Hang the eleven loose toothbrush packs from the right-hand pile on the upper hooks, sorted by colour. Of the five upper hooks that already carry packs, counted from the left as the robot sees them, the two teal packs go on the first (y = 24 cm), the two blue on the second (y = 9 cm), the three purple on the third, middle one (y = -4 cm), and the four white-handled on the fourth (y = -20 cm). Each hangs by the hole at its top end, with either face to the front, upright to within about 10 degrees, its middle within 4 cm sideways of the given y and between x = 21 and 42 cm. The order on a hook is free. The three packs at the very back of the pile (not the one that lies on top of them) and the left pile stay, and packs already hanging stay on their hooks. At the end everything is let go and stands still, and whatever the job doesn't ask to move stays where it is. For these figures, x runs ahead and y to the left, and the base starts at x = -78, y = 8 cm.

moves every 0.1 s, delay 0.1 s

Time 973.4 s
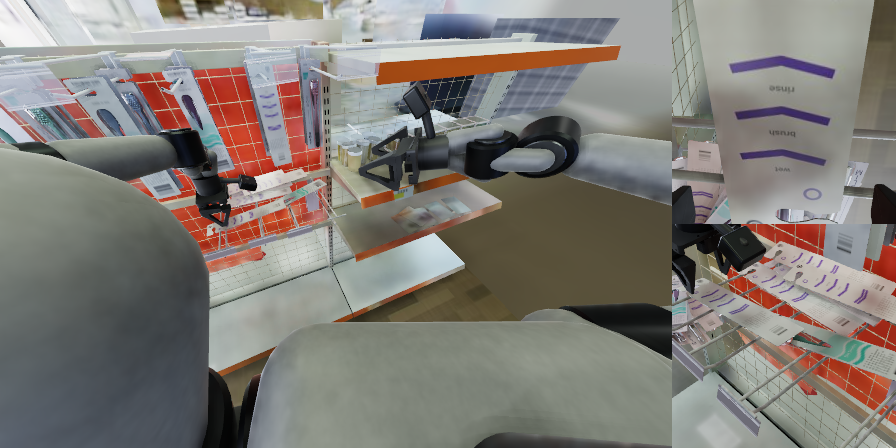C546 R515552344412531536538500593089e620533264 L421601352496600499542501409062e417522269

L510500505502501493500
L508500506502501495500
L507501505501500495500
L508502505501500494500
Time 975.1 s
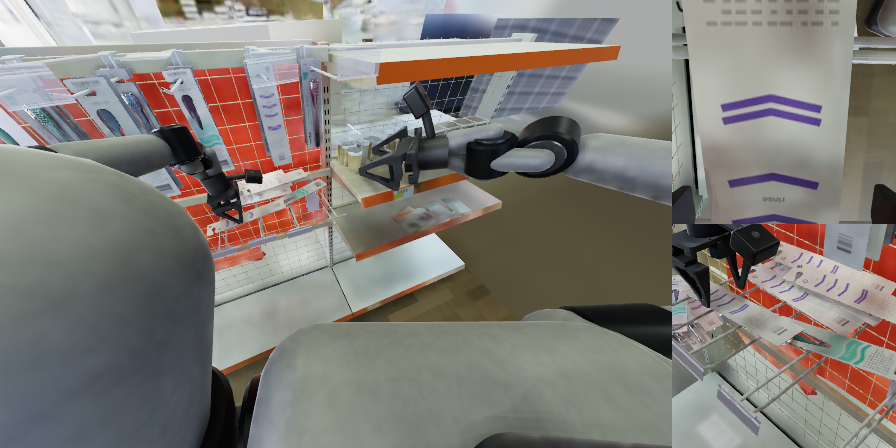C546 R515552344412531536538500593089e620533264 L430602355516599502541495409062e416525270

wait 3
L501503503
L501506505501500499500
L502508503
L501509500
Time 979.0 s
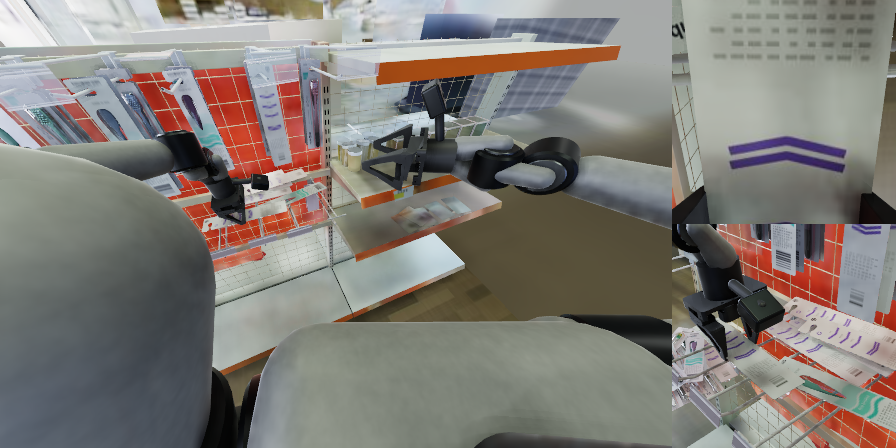C546 R515547341407513533533501594089e621540260 L434602353507599510529508405048e415522266

R500497490502496510500 L508486495509510514500
R499496490502496510500 L508483499509509515500
R499496489503496510500 L510482500509510515500
R499496489503496510500 L511480502508510515500
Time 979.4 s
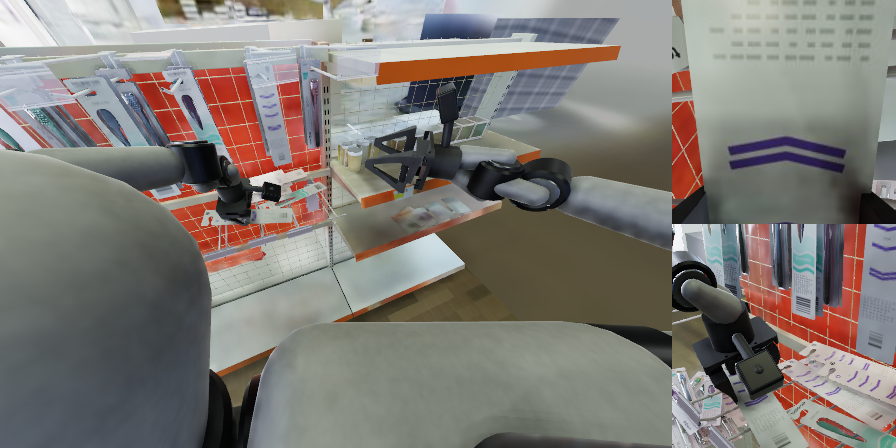C546 R516544338404498529529502596089e622544258 L438598350490597522511523403048e416518262

R499497489503496510500 L511479504508509515500
R499497489503495510500 L512478505507509515500
R499497489503495509500 L517478504506510515500
R499497490502496509500e501498503 L516477505507509515500
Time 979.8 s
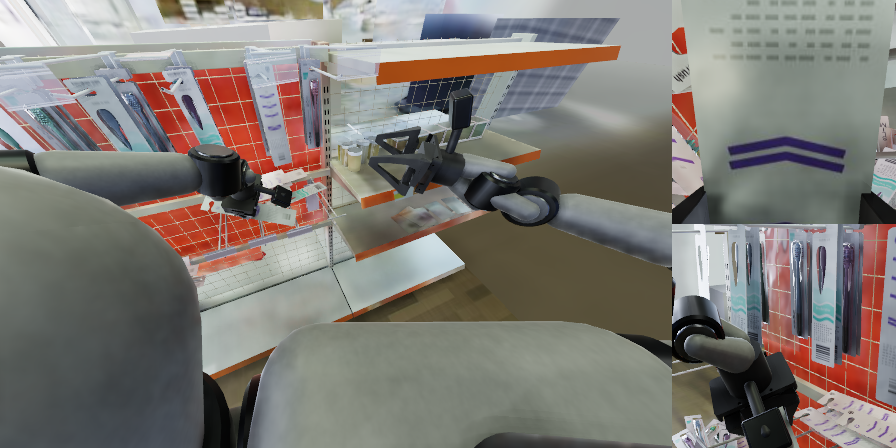C546 R516541335405483524524502597089e622546257 L441591351473590534492533406048e417515262

R498496489503496510500e501496505 L516476507508509515500
R497491486505495509500 L516477506507509515500
R498490487505495509500 L516478506507509515500
R498495488503495509500 L516478506507509516500
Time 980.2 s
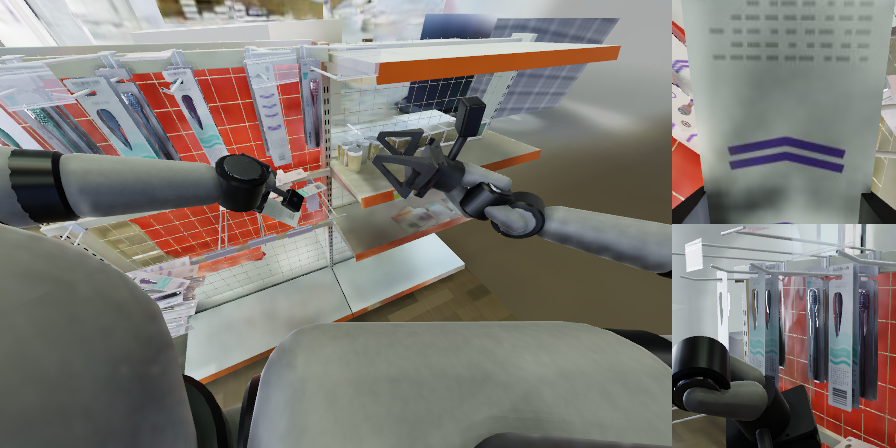C546 R517538332407469519520501598089e622546258 L447584352459579546473537411048e420513264

R498497489502495510500 L516478506507510515500
R498499493501497506500e499493510 L516478507508510515500
R498502497e500492507 L514479506508509515500
R497498496 L514481504507509515500
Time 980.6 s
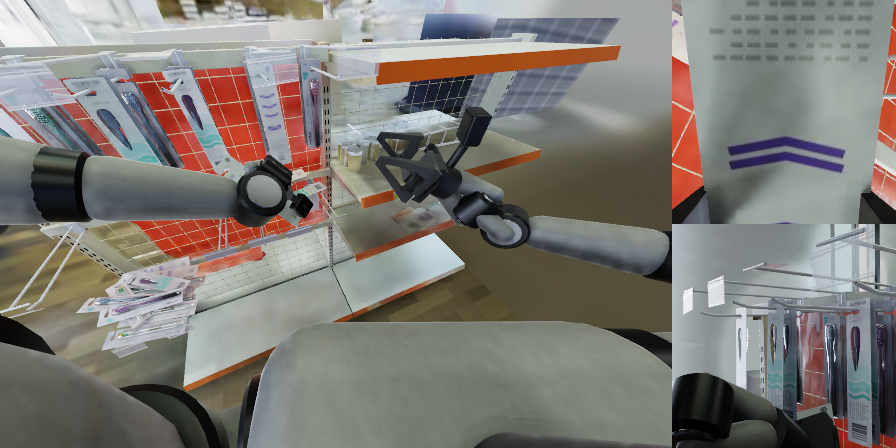C546 R517538330410459516516502599089e622545261 L453577353451564559452536420048e424510267

R498496495 L513480505508509515500
R498500496 L513481504508510515500
R498500496 L514483504508510515500
R499500497 L514483503508509515500e517486507
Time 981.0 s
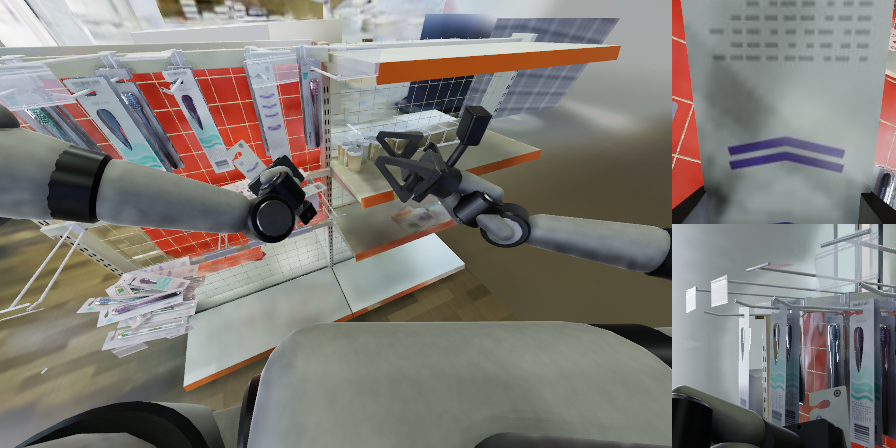C546 R516537329410459515516501599089e622544261 L458572354448547571434530431048e429506269

L514483503508509514500e517487507
L516481504508511514500
L515481504508510515500
L513482503508509515500
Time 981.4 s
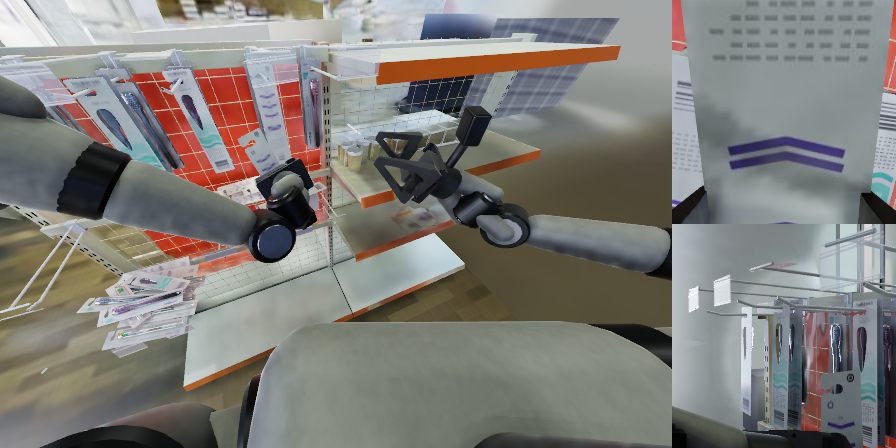C546 R516537329410459514515500599089e622544261 L464567354451530582419521445048e434501271

L515480504508510515500
L515475505508510515500e502496496
L515471506508509515500e496497491
L507469504506505510500
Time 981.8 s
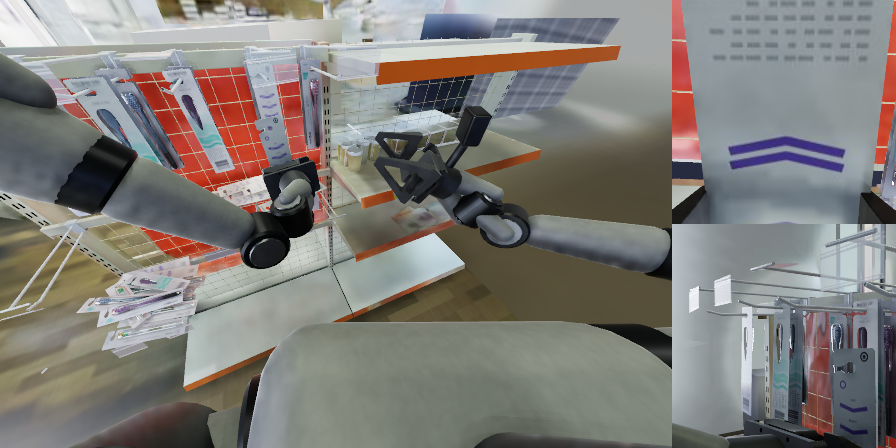C546 R516537328410459514515500599089e622544261 L470560355460511591409506459048e438498271

L502470502504502505500
L503474502503501502500
L502480501e488502486
L501483500e486505486
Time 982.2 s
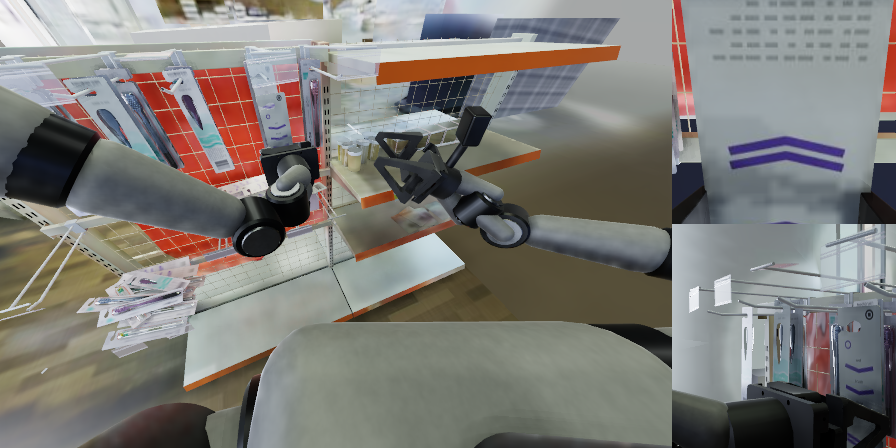C546 R516537328410459514515500599089e622544261 L471550356462504592408501462048e436496266

L499485500
L499491500
L502490501
L502488500
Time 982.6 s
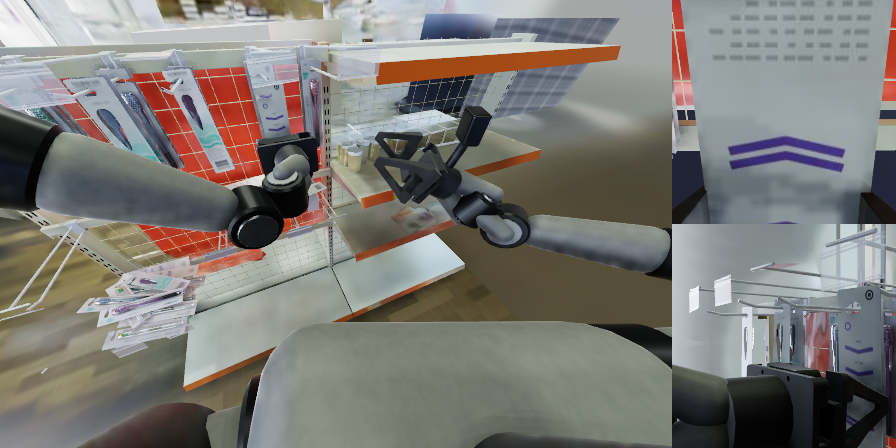C546 R516537328410459514515500599089e622544261 L470546356462504592408501462048e433496262

L501488500e493503492
L501488501e493504493
L500490501
L501495500
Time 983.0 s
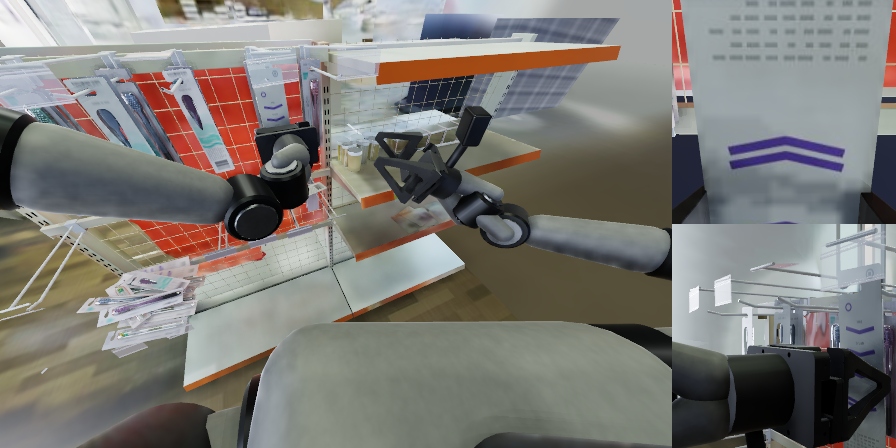C546 R516537328410459514515500599089e622544261 L470542356462503592408501462048e431497259

L502495500
L501497500
L501497500
L502497500
L502497500
L501497500
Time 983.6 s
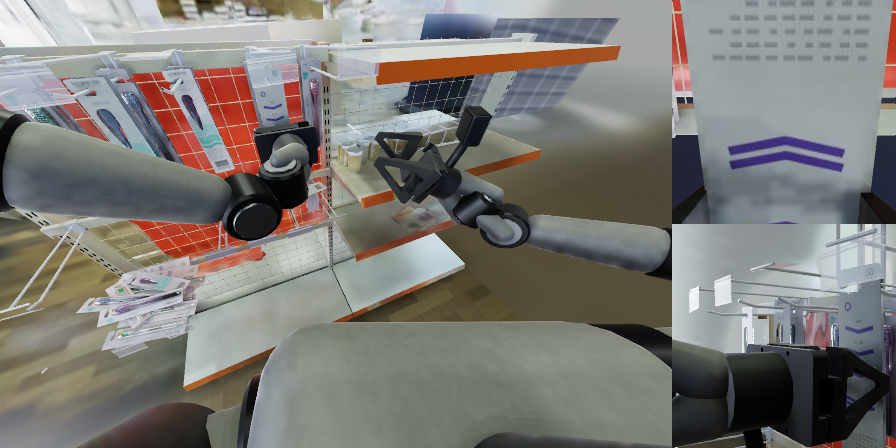C546 R516537328410459514515500599089e622544261 L471541356462504592408501462048e431497259

hold
hold
hold
hold
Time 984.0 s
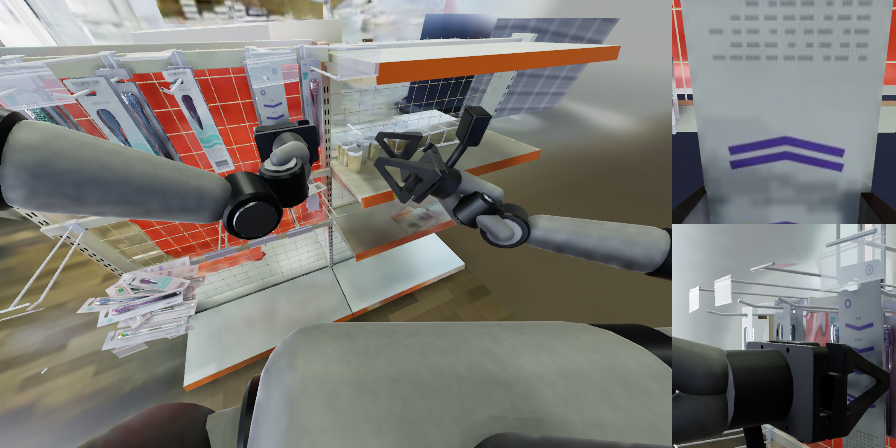C546 R516537328410459514515500599089e622544261 L471541356462504592408501462048e431496258

hold
R499505506498502494500 L499500505
R499510511496504487500 L499500509500500501500
R500512514495506483500 L498501510
R500511514496506484500 L496504510
R500511514496506484500 L497507511
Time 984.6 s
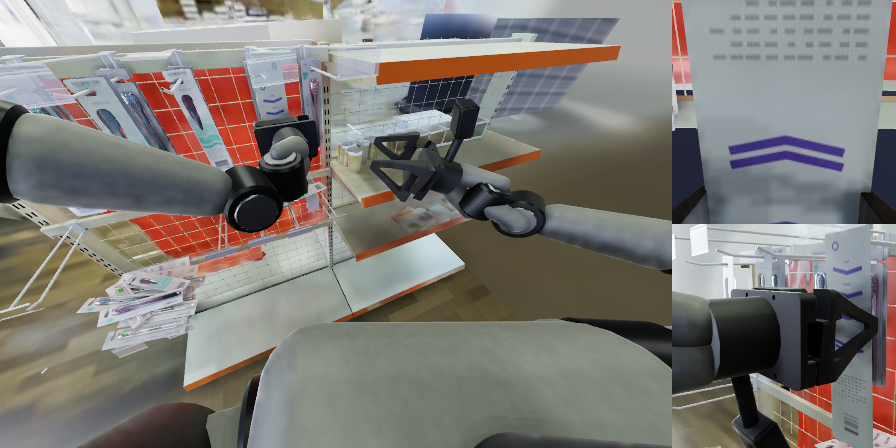C546 R515541332405477520520502598089e623544259 L471539358462503593407501462048e431497259

R500512514495506483500 L496509512
R501510515495506483500 L495511514
R501510515495506484500 L497509516
R502508514496506487500 L494506524
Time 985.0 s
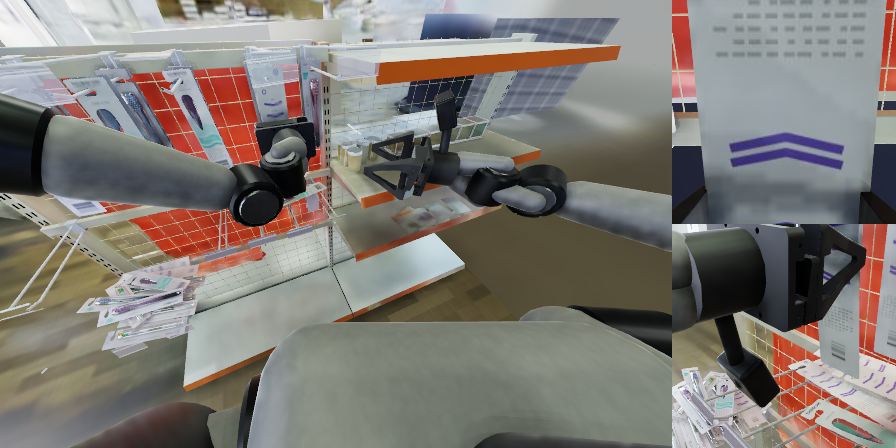C546 R515546336404502527527502596089e623540259 L469542363462503592408500462048e431498263

R501508511496505489500 L491505528
R501507510496504491500 L490504526e498510512
R501505509497503493500e496498505 L493505520e497509510
R501504508498503493500e496501505 L494505516
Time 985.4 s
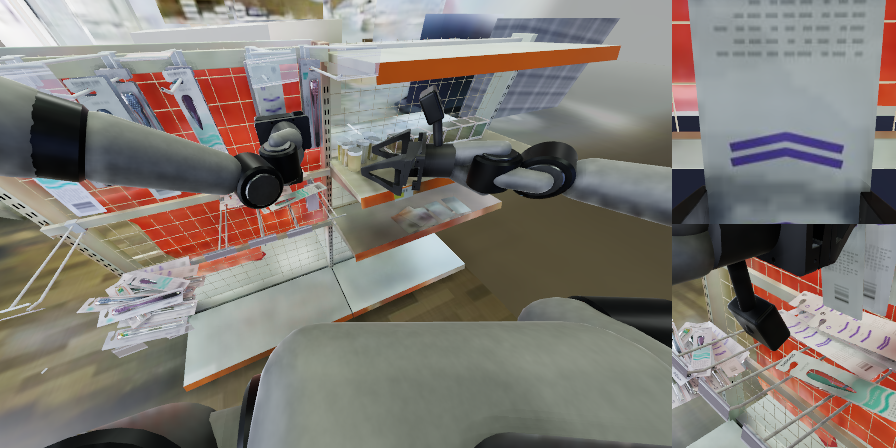C546 R515548340407517532533500595089e622536261 L466542373462503592408501462049e432500268

R502511508495503495500 L493504513
R502514506495503495500 L496504511
R502506506497503496500 L498504509
R502504505497502496500 L498504508
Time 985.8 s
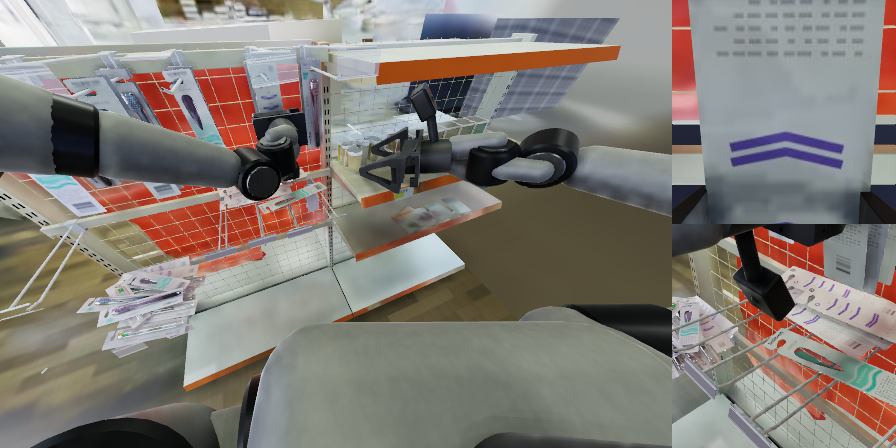C546 R515551342409525534535500594089e621535263 L463542378462503592408501462048e431502270

R501503505498502497500 L498504508
R501503506498502497500 L498503508
R502504505497502496500 L498503508
R502503505498502497500e498504502 L499503505
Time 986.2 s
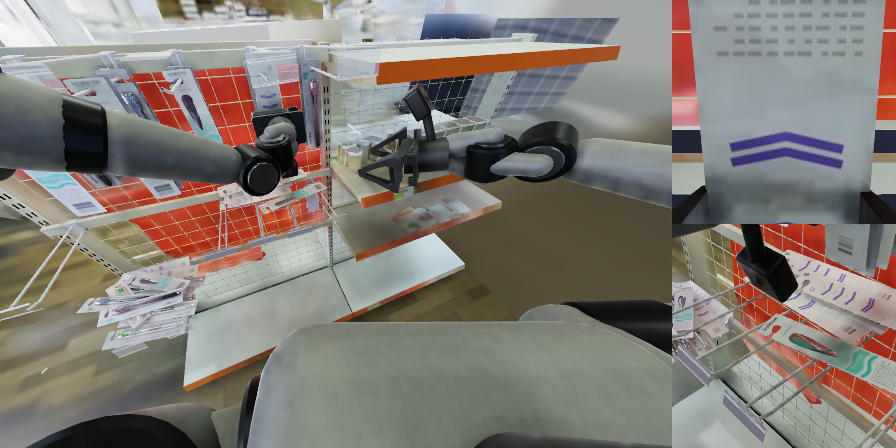C546 R515552343411529535536500593089e620533264 L462543380462503592408501462048e432503271

R502502503e499507501 L500504503
R503506503497502501500 L501503502
R503508502497502501500 L501503502
R502505502 L501503501
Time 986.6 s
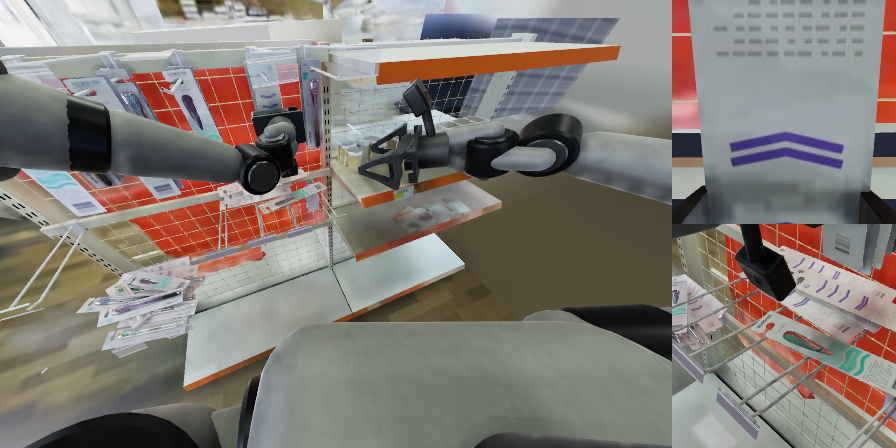C546 R515551343412531535537498593089e620533264 L462543381462503592408500462048e432503271

R501504502 L501503501
R501502501 L500502501
hold
hold
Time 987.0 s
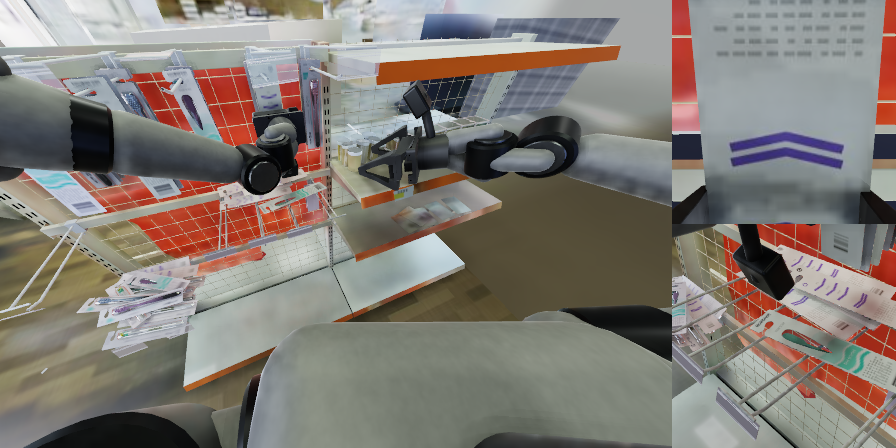C546 R515551344412530536538499593089e620534264 L462543381462503592408500462048e432503272

hold
hold
L500500500500501500515
L500501500500500500515
L499501500500500500510
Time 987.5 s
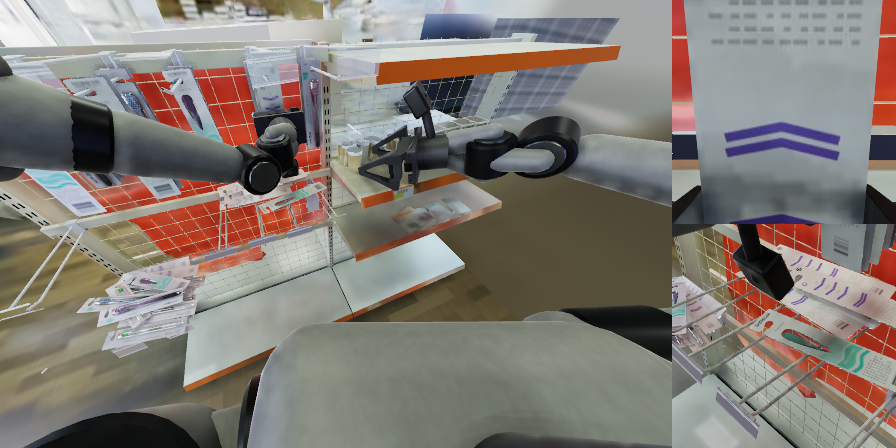C546 R515551344412530536538500593089e620534264 L462543382463503593407500463057e432503272

hold
hold
hold
L504500487
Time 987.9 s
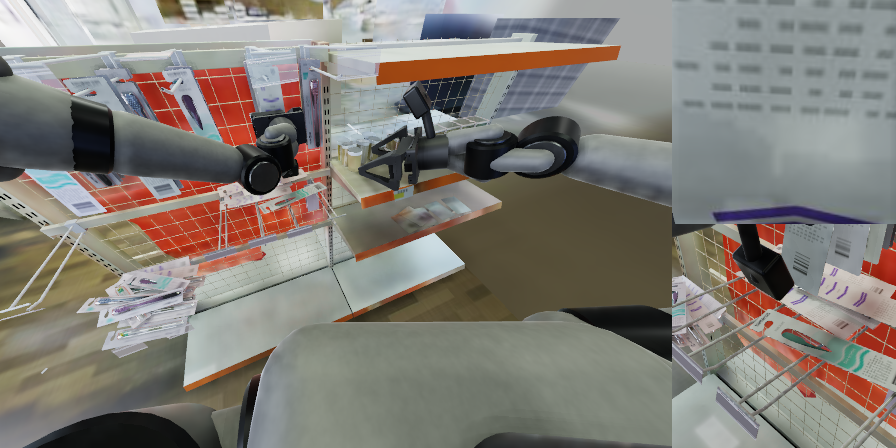C546 R515551344412531536538500593089e620534264 L462543382463503593407500463062e432503272

L509500477
L509499479
L507501487500499498500
L505507490499497497500
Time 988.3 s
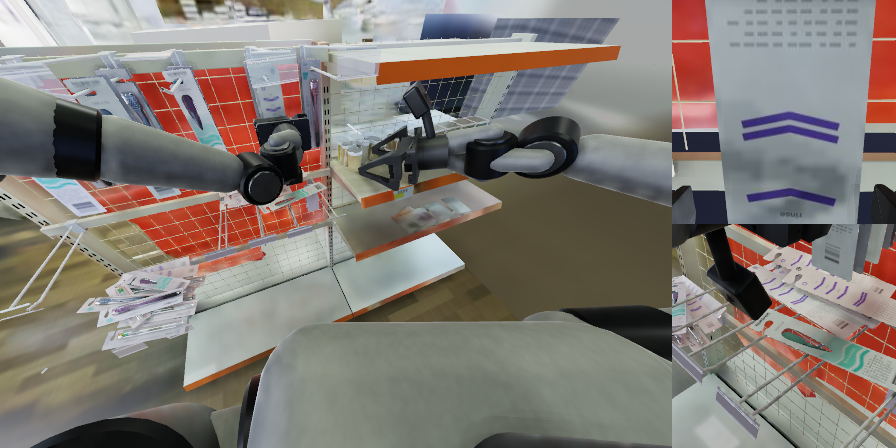C546 R515551344412531536538500593089e620534264 L465545376463505593407500463062e431502270

L507511490498498497500
L507509492498499497500
L506510493498500497500
L505509493
